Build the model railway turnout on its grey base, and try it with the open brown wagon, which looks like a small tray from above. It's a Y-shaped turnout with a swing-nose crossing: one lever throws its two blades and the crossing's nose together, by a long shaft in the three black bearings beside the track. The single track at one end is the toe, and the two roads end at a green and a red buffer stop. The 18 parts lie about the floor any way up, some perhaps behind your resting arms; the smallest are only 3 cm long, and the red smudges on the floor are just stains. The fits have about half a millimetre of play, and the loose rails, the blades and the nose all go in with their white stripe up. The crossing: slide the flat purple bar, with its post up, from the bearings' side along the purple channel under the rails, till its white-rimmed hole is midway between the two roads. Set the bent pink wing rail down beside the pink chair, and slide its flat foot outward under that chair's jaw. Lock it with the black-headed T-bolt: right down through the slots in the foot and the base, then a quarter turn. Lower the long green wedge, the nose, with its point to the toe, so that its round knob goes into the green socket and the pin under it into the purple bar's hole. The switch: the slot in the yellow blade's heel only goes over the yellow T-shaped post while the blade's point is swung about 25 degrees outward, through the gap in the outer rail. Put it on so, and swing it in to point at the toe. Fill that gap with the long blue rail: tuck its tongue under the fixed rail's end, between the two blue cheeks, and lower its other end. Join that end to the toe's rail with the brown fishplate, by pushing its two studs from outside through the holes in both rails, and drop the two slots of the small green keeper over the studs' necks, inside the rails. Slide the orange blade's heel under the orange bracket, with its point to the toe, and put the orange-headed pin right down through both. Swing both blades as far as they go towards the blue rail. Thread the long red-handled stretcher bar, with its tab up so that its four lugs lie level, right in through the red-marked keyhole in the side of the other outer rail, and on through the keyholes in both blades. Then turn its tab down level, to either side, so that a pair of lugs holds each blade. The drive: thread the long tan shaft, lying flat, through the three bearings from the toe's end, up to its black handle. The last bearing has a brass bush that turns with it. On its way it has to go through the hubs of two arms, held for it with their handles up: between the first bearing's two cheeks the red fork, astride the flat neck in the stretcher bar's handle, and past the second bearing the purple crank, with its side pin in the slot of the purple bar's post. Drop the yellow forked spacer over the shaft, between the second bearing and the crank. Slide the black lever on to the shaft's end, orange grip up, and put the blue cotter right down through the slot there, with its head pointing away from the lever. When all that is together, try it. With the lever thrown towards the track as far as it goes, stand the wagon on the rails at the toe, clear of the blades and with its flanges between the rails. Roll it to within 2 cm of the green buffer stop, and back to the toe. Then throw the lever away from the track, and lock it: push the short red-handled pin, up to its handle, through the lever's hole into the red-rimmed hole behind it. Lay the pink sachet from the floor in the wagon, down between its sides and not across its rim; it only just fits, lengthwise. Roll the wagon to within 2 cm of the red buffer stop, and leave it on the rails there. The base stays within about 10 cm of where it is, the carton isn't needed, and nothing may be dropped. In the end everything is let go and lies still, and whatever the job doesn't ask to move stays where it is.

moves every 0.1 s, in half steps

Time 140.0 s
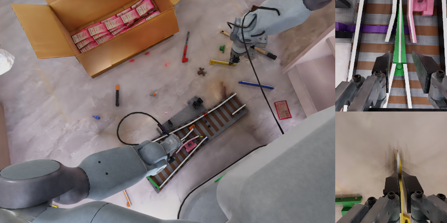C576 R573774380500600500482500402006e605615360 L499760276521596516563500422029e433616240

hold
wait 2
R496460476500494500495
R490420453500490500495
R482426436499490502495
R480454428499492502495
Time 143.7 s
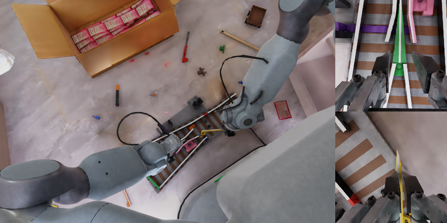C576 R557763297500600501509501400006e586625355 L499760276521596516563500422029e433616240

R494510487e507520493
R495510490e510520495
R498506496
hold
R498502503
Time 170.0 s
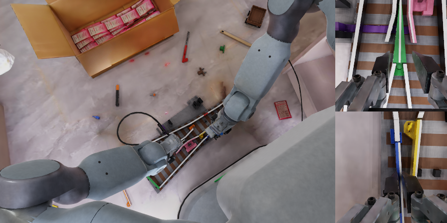C576 R548769298491599490434501575006e578622355 L499760276521596516563500422029e433616240

R498504499496500507495
R498504499493500507495
R498506499492500509495
R500506500491500511495
R500506500490500512495e541508507
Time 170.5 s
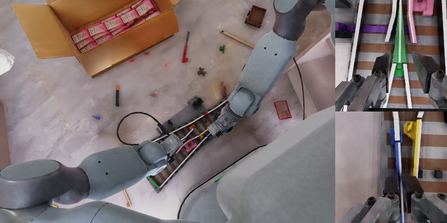C576 R548770298483597483433501575006e582622356 L499760276521596516563500422029e433616240

R500504500495500508495e530508505
hold
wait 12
R502502501
R502502501500500500514
R500502500500500500512
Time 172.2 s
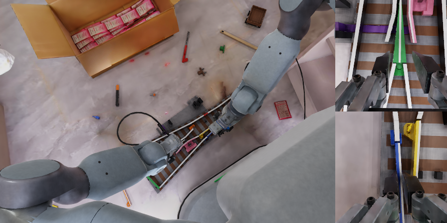C576 R548770298480596481434501575011e586622357 L499760276521596516563500422029e433616240

R502500501500500500509
hold
hold
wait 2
R504480501
R506460502
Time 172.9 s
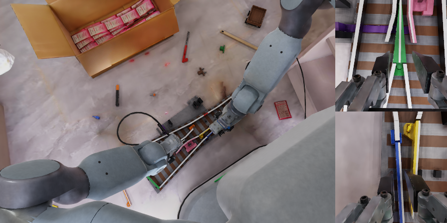C576 R548768298480596481433501575016e586621357 L499760276521596516563500422029e433616240

R504450505
R505450503
R503470502
R503490499
hold
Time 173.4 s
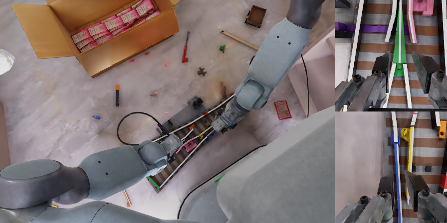C576 R549761298480596481433501575016e588614360 L499760276521596516563500422029e433616240

hold
R496494528501506498500
R491488558501510498500
R485486571502512501500
R483490575502510501513
R484494573500508500513
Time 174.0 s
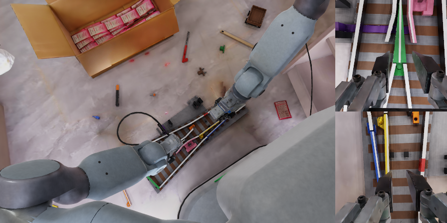C576 R548758311480596482439502579023e592608361 L499760276521596516563500422029e433616240

R483496577502506501509
R485498578503506499500
R486500579503506499500
R485498578
R486500579502506501500e494482501
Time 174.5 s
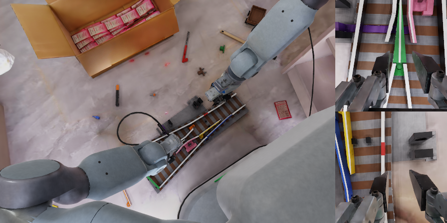C576 R544758328479596483443502582029e594604362 L499760276521596516563500422029e433616240

R486500579502506501500
R488502578
R486502577503504499500
R485502581503506499500
R483502577502506501500
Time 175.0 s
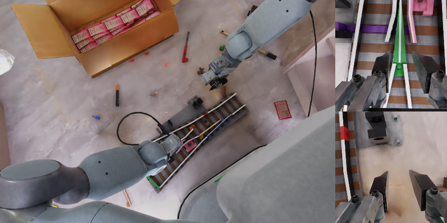C576 R542758346479597485447502585029e593602362 L499760276521596516563500422029e433616240

R481502576502506501500
R483504575502506501500
R484504568502506501500
R487504546
R489506536500504500500
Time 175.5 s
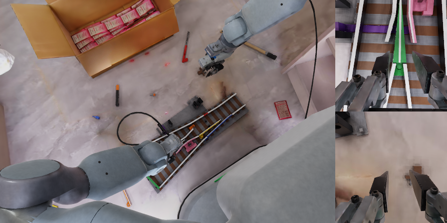C576 R540759361478597486451501587029e593603362 L499760276521596516563500422029e433616240

R490508530500504500500
R491508532502504501500
R491508525500504500500
R491506521
R491504518502502501500
